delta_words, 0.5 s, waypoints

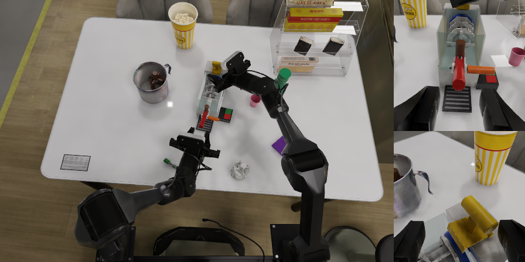R 87 801 562, -62 45 64, 72 0 69, 66. L 16 833 334, 24 35 91, 97 0 -26, 35. Camera 978, 1 92 38, 100 -1 0

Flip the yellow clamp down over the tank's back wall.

R left 3 down 1 near 1 ccw 1 L right 0 tipaway 0 close 1
